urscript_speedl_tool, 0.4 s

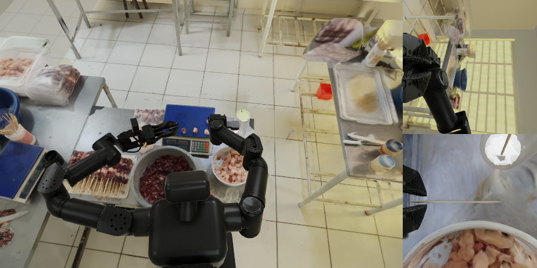R 96 1360 735, 7 100 -4, -4 -4 -100, 14. L -125 998 631, 92 6 38, 38 -4 -93, 13. Camera 1427, -1 86 51, 100 1 0

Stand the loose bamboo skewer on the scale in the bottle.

speedl(in_tool([-0.004, -0.003, 0.063, 0.00, 0.00, 0.00]), a=5) # right
rq_move(217) # right
speedl(in_tool([0.000, 0.000, 0.000, 0.00, 0.00, 0.00]), a=5) # left
rq_move(218) # left
